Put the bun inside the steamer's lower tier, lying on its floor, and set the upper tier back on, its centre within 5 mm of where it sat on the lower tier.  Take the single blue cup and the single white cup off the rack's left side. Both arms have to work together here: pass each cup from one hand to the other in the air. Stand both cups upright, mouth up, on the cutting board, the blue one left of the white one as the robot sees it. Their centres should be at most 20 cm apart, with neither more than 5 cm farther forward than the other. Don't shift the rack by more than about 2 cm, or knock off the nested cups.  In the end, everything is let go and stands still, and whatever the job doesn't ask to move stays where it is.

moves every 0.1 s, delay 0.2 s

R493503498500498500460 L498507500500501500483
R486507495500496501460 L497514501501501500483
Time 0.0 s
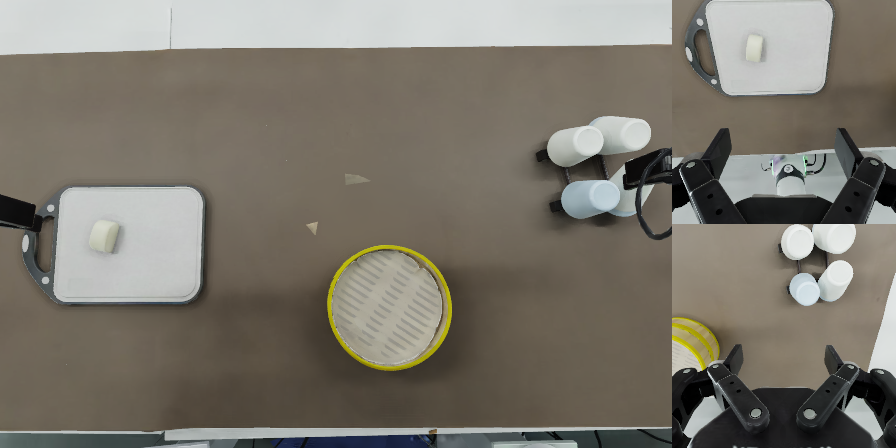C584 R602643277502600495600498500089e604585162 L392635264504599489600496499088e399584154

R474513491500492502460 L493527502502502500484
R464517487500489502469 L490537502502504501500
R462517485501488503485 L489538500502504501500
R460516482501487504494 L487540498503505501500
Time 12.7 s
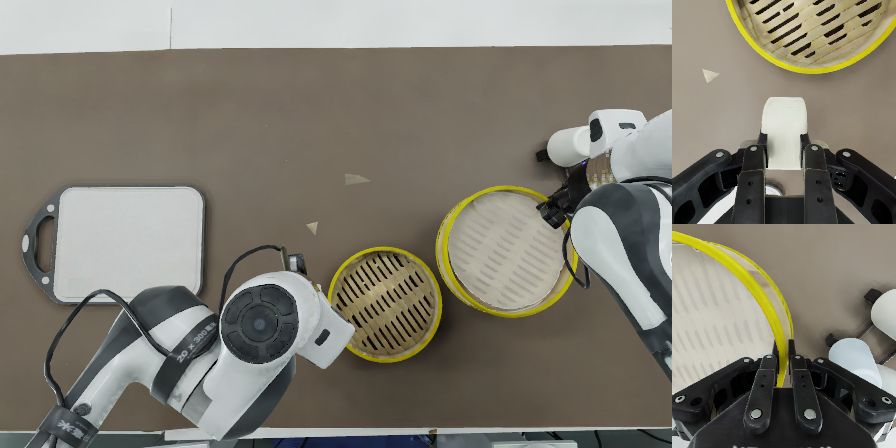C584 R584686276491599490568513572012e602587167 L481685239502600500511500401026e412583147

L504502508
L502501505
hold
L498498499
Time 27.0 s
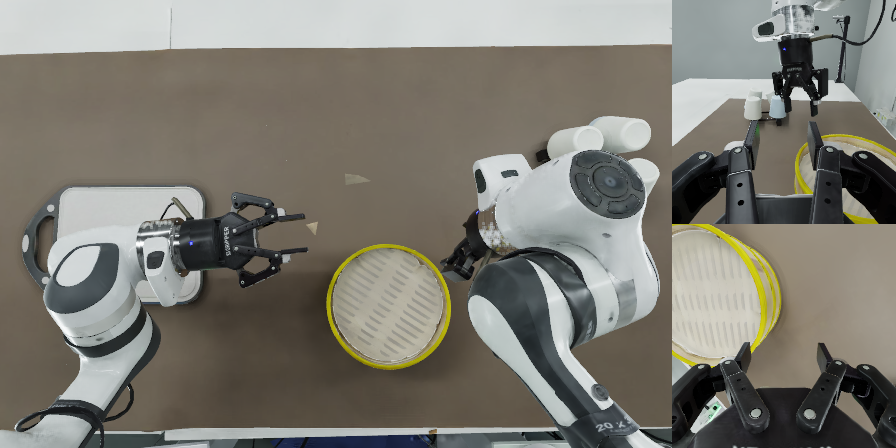C584 R546681259487598488553517583080e597585158 L485655263599500511511500401044e405586159

R554490512502486495500
R541490508501490495500
R541489508501490496500
R544489509501488495500
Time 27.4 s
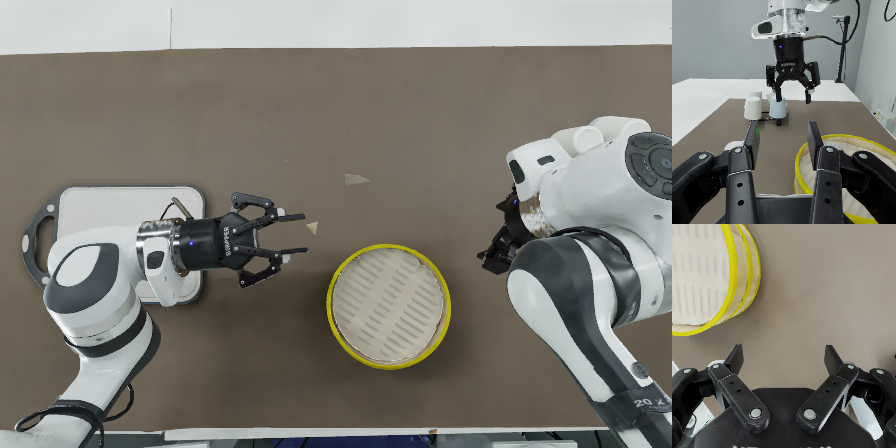C584 R560681264489599490540514590088e599585158 L485655263599500511511500401044e405586159

R550489511501487495500
R541490507500490495500
R542490508500490496500
R544491510500489496500
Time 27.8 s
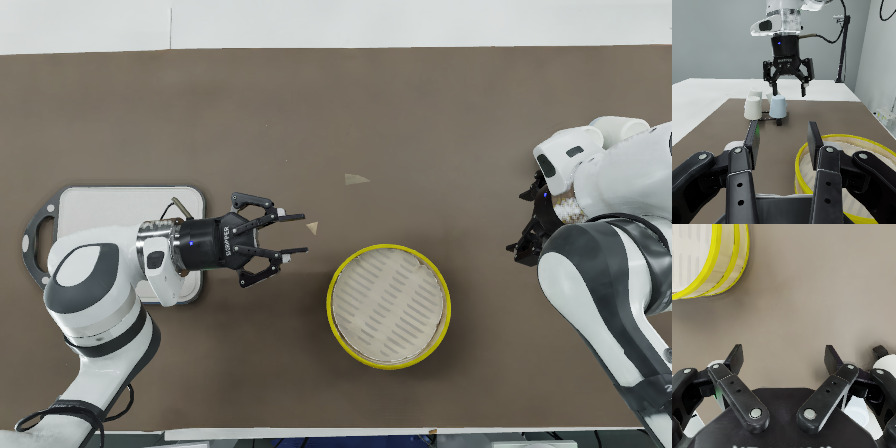C584 R571680268491599492530511595088e600585159 L485656263599500511511500401044e405586159

R549491513501487495500
R540492510500490495500
R541494511500490495500
R543496513500489496500
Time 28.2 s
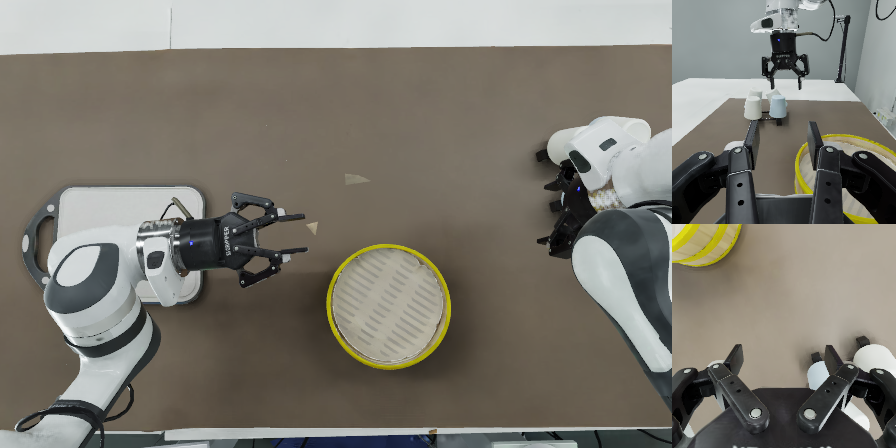C584 R582678271492599493519508598088e602585159 L485656263599500511511500401044e405586159

R549498516500487496500
R540498513499490496500
R541504515500490495500
R541508516500488495500
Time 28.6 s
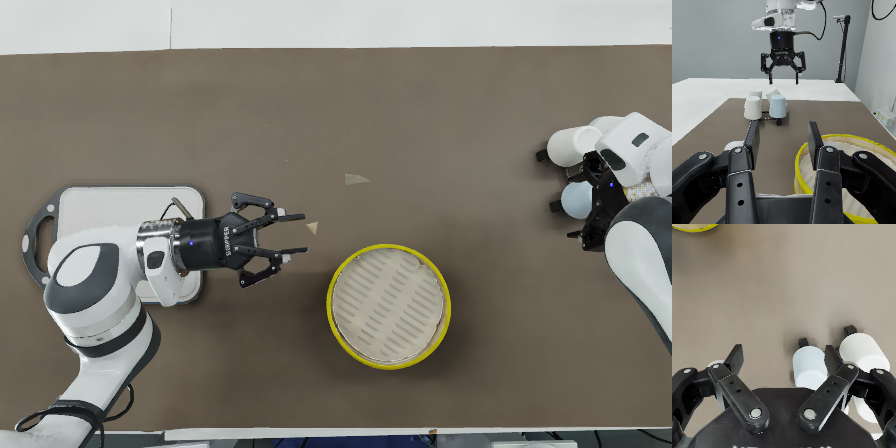C584 R592677274493600495508505600088e603585160 L485656263599500511511500401044e405586159

R545512518501486495500
R536509516501490496500
R533513515501491496500
R529514513501491495500
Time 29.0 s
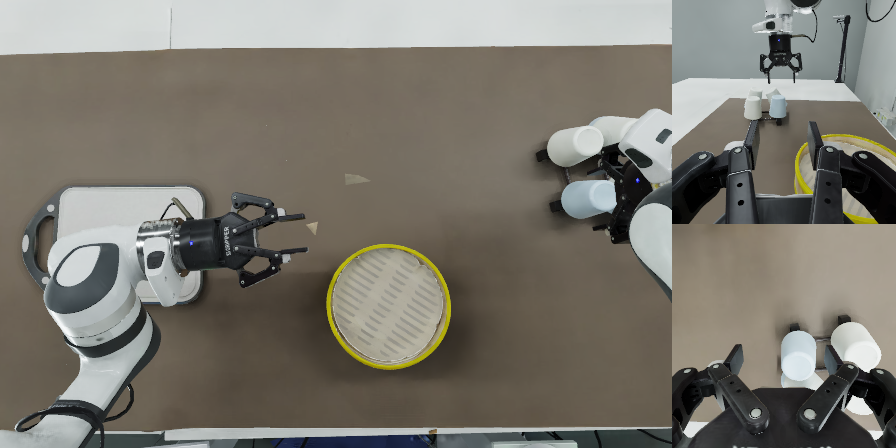C584 R602680277494600496496504600088e605586163 L485656263599500511511500401044e405586159

R527515512501491495500
R526515511500492495500
R524513509500493496500
R520509507500495496500
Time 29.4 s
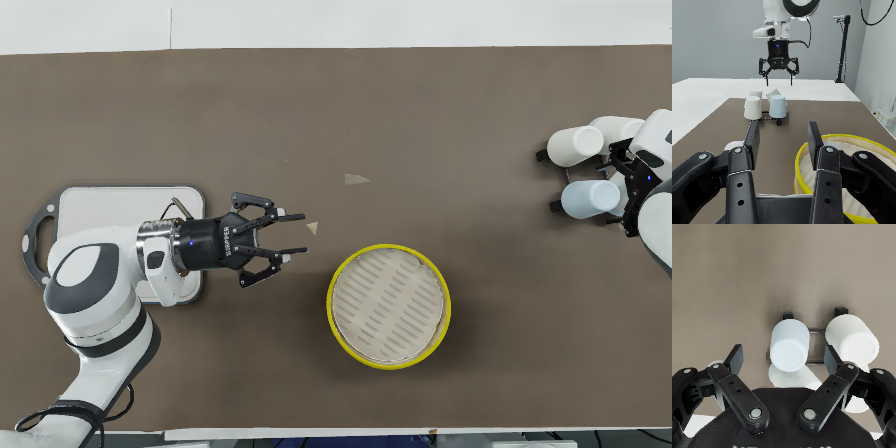C584 R609684280495600497487502599088e606587166 L485656263599500511511500401044e405586159

R518507506500496496500
R515506505500496496500
R515506505500496496500
R515507505500496496500
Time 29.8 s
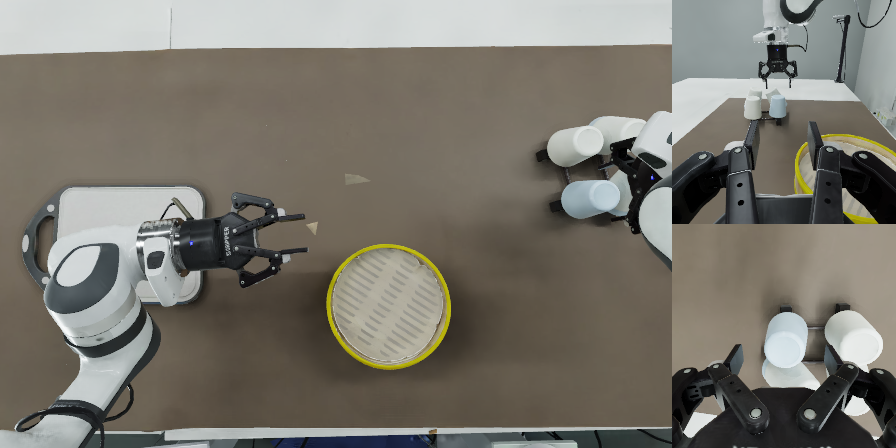C584 R612688282496600498482501598088e606588168 L485656263599500511511500401044e405586159

R516508504500497496500
R515508503500498496500
R513505502500498496500
R511503501499499496500
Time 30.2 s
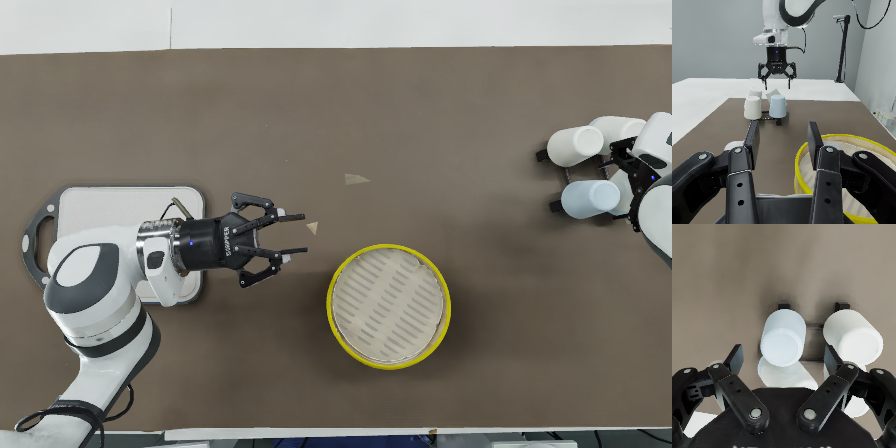C584 R614689283496600499479501598088e607588169 L485656263599500511511500401044e405586159

R510501501499499496500
R510501501499499496500
R510501501499499496500
R508501501499500497500
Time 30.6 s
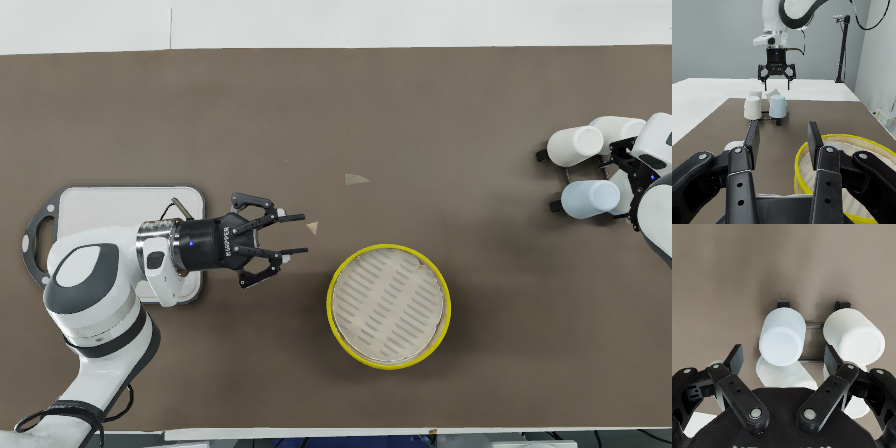C584 R615690283496600499478500598088e607588170 L485655263599500511511500401044e405586159

R505500501
R502500502
R500499502
R499499502
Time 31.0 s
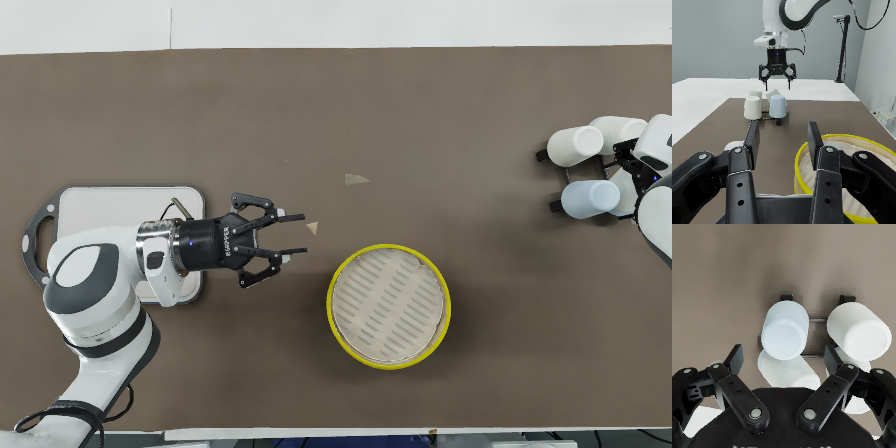C584 R617691283499600498477502597088e607588170 L485656263599500511511500401044e405586159

R498499501
hold
hold
hold
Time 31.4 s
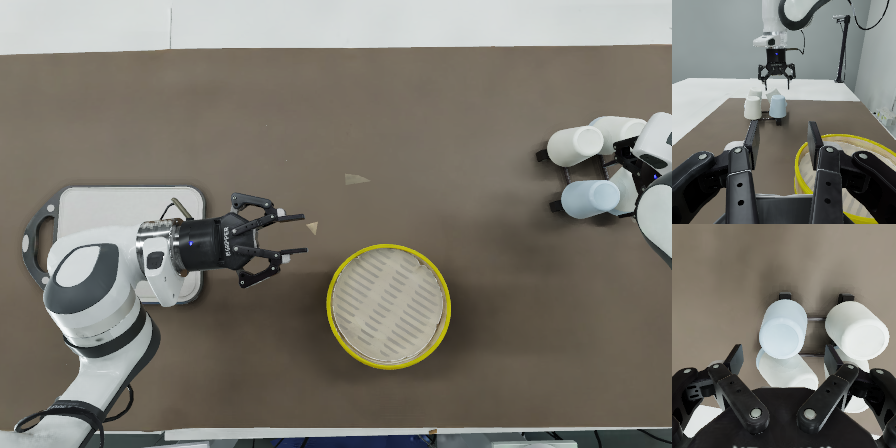C584 R617691284499600498477501597088e607589170 L485656263599500511511500401044e405586159

hold
hold
hold
hold
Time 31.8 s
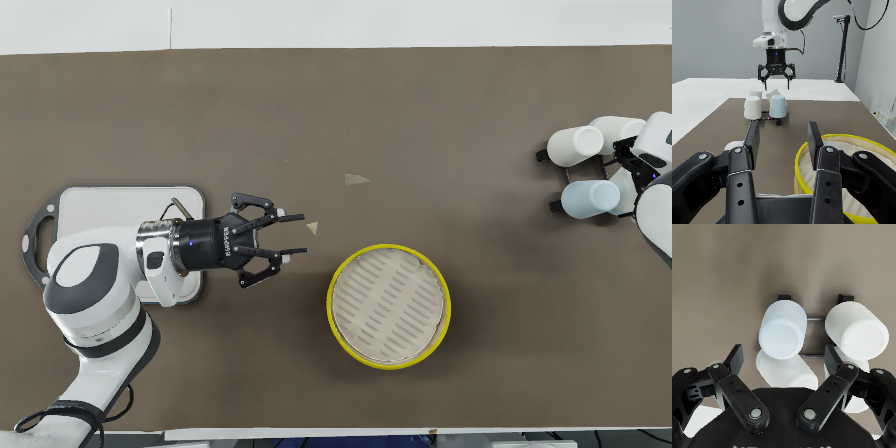C584 R617691284499600498477502597088e607589170 L485656263599500511511500401044e405586159

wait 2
R500504500
R500509500
R500521500
R500531500
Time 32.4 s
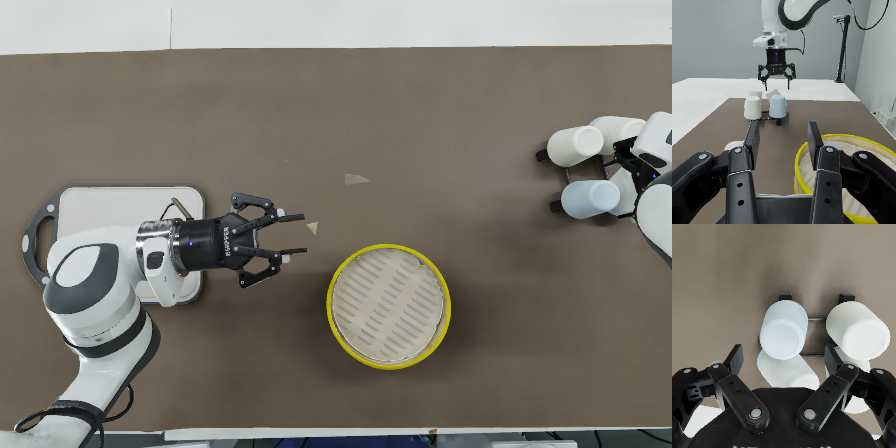C584 R617691283499600498478502597088e607589171 L485656263599500511511500401044e405586159

R500537500
R500539501
R500530500
R499520500503500500500
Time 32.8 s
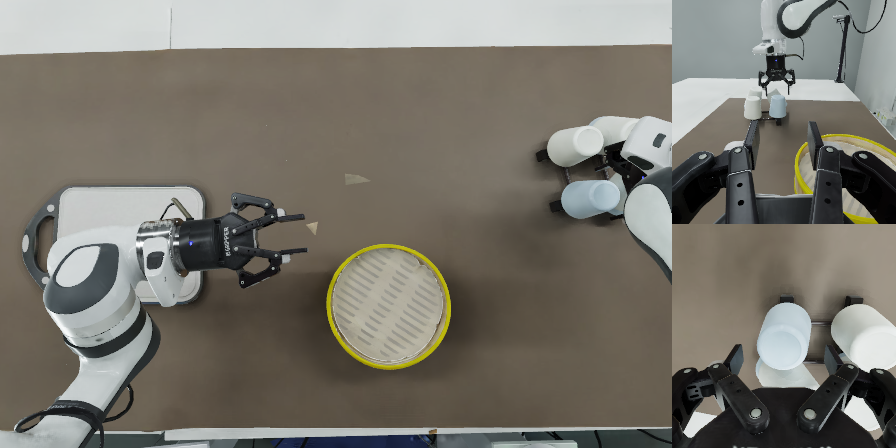C584 R617698283499600496478504597088e607590173 L485656263599500511511500401044e405586159

R499510500503500500500
R499504500503500500500
R499502500503500500500
R500501500503500500500
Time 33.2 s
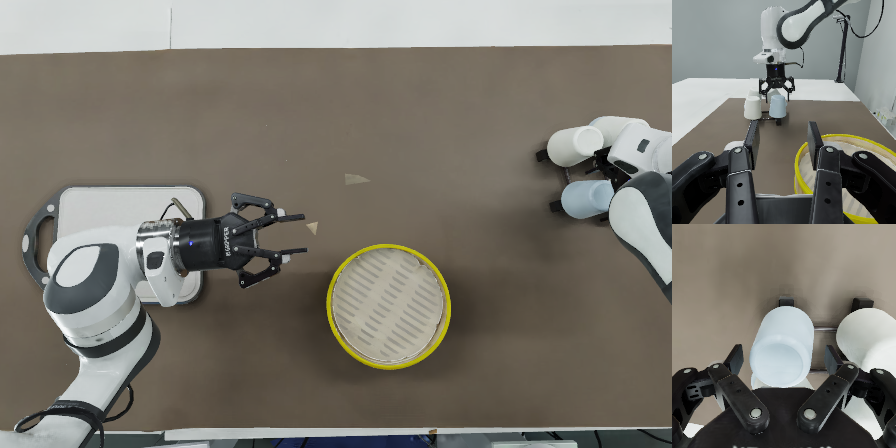C584 R617704283499600496478504597088e607591176 L485656263599500511511500401044e405586159

R500502499503500500460
R500502499503500500460
R500501498502500500460
R499500497502500500460
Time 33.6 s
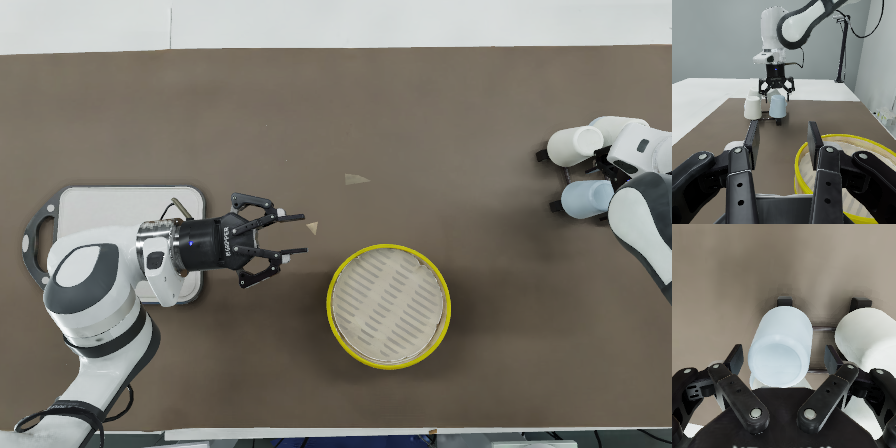C584 R617704284500600497478503597080e607591176 L485656263599500511511500401044e405586159

R499499497501500500460
R499499497501500501460
R499500496500500501460
R499500496
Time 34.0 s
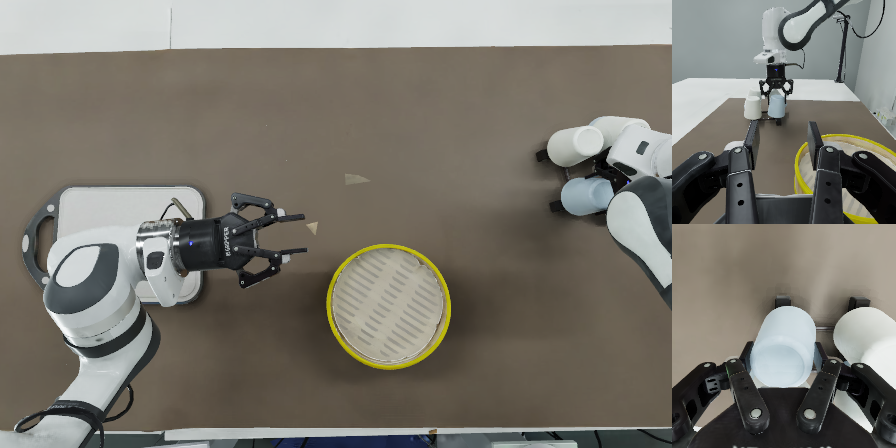C584 R617705284500600499478501598067e607591175 L485656263599500511511500401044e405586159

R499500497
hold
hold
R500491500
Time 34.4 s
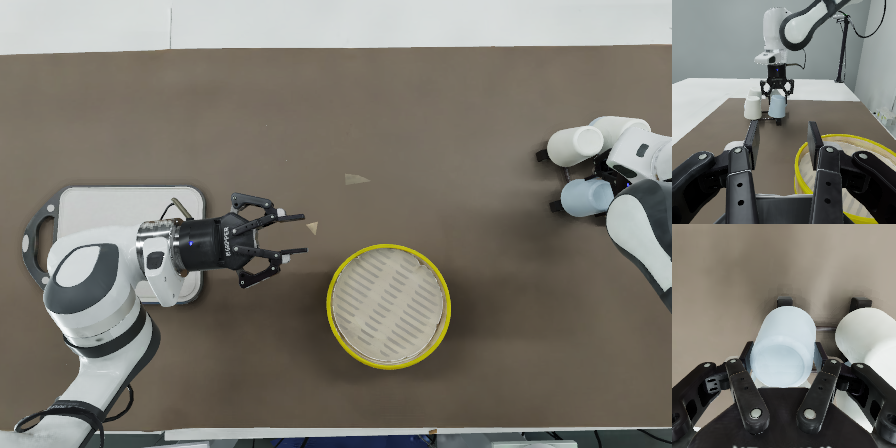C584 R617705283500600499478501598067e607591175 L485656263599500511511500401044e405586159

R500484500
R500464500
R500446500
R499430500
R498422502499500502490
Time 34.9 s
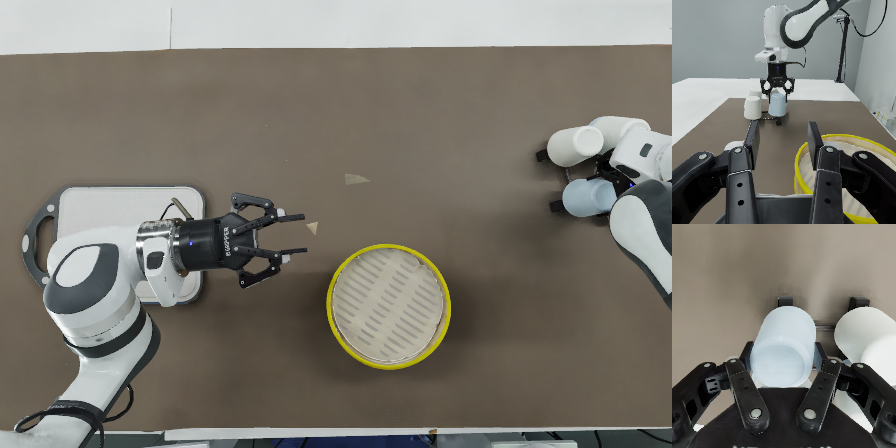C584 R617701283500600499478501598067e607590173 L485656263599500511511500401044e405586159

R491424502498500507490
R484430502498501512490
R471446502497501518490
R462459503496500521490
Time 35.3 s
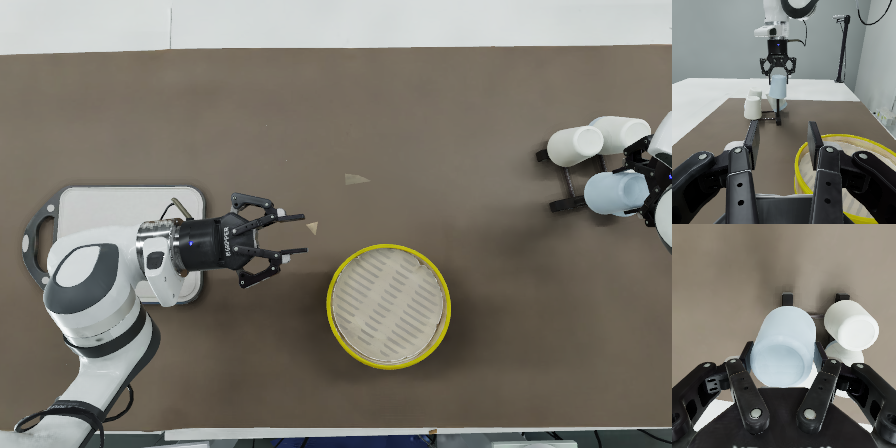C584 R616680282498600499478501598067e607587166 L485656263599500511511500401044e405586159

R463472503497499520490
R458481504497498520490
R453486504497498520490
R450488503497498521490
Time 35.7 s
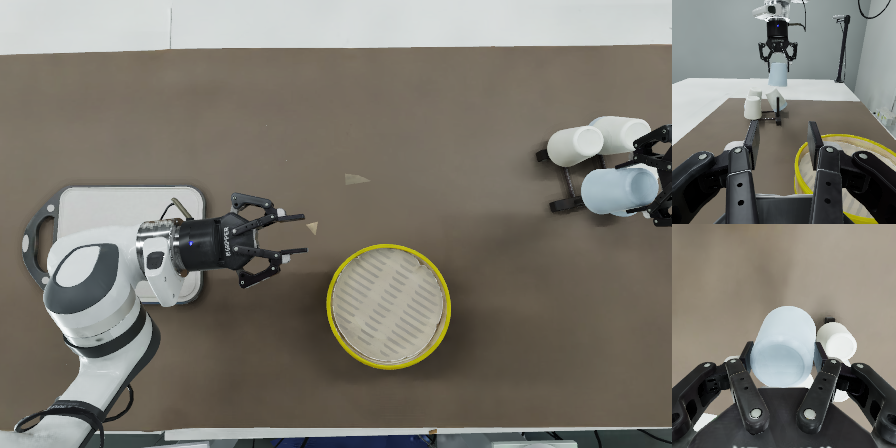C584 R607669280481598496482500598067e607586164 L485656263599500511511500401044e405586159

R448489504497498521490
R448490504497498522490
R448491504498498521490
R448492504498498522490
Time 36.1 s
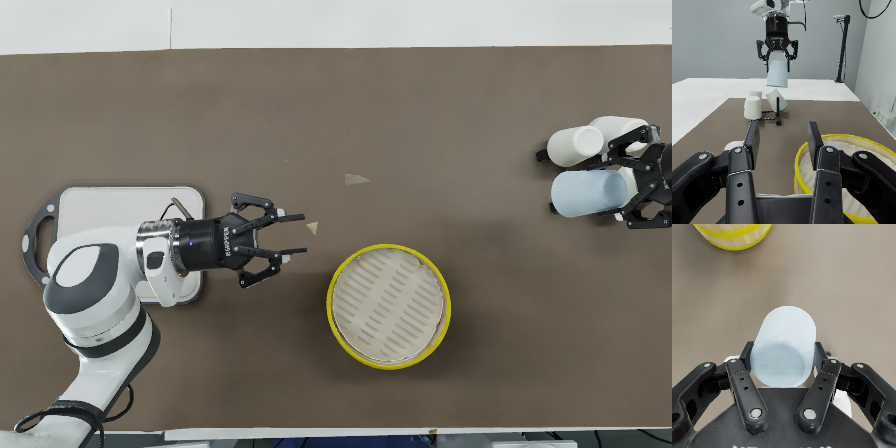C584 R593666279464593494483500599067e607586164 L485656263599500511511500401044e405586159

R448493503498498522490
R449493502498498522490
R449492502498498522490
R448492502498498522490
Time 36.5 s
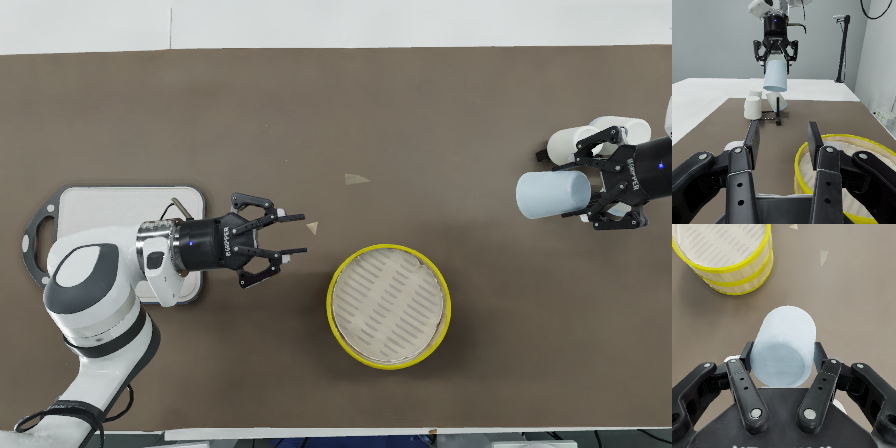C584 R578664278447585492484499599067e606587165 L485656263599500511511500401044e405586159

R450491502498498522490
R449491502498499522490
R449490503498499523490
R450490503499499522490
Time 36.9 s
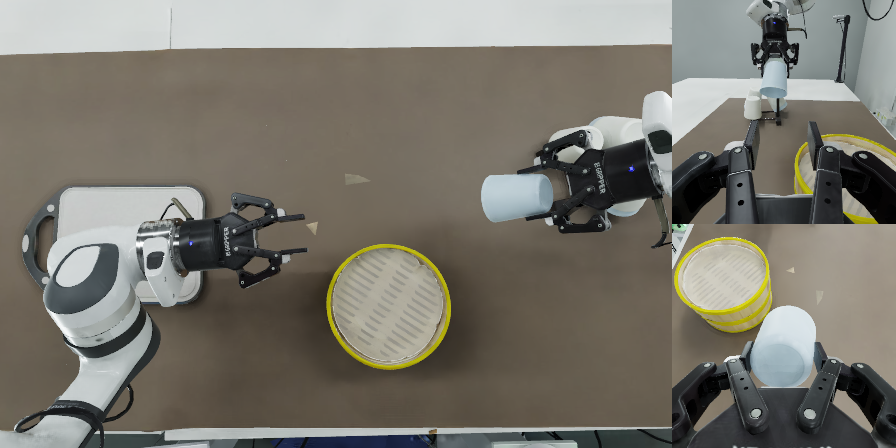C584 R564663277432573490485500599067e605587166 L485656263599500511511500401044e405586159

R449490503499499522490
R448490503499499522490
R449490503499499522490
R448490504499499522490
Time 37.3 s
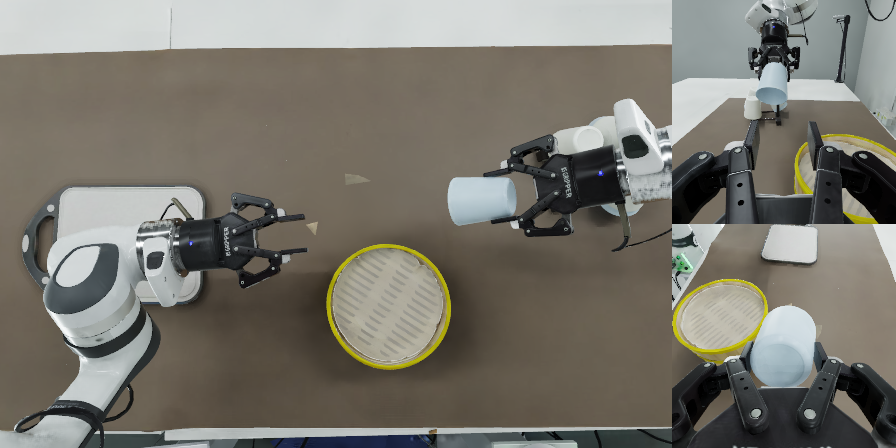C584 R550662275420559489487500599067e605587167 L485656263599500511511500401044e405586159

R448489505500499523490
R449489505500500522490
R449489505500500522490
R448488505500500522490
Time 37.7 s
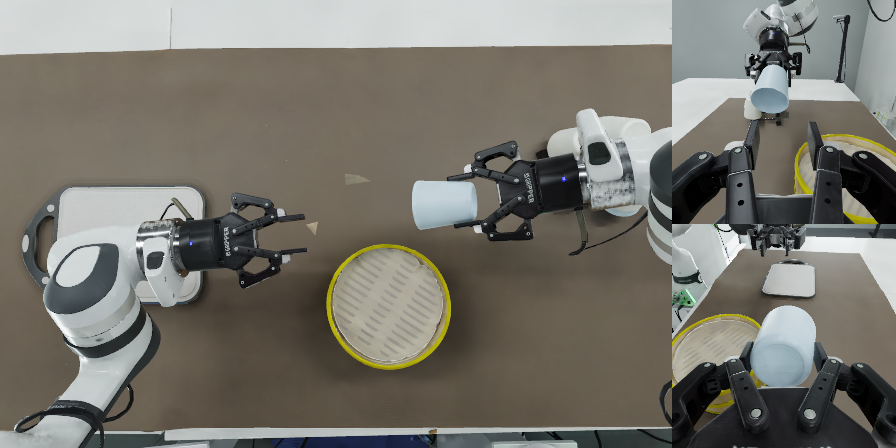C584 R535660273410543488487501599067e603588170 L485656263599500511511500401044e405586159

R448488506500501523490
R463490508501501517490
R466490508501501516490
R470489510501501515490
